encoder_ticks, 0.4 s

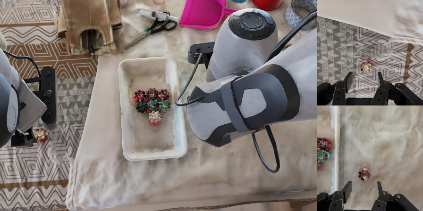R joints 7 -3 14 -165 3 162 12, 331 -178 61, 0 0 -100, 9 -100 0, 54. L joints 29 -8 -44 -168 -17 162 89, 324 243 62, -1 0 -100, -100 -3 1, 54. Camera 17 -6 849, 40 -5 -92, -8 -100 2
2125,2018,2206,175,2086,3887,2182,54,2382,1960,1546,133,1853,3889,3061,54

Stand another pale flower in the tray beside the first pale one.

2126,2011,2210,173,2090,3884,2183,54,2382,1960,1546,133,1853,3889,3061,54
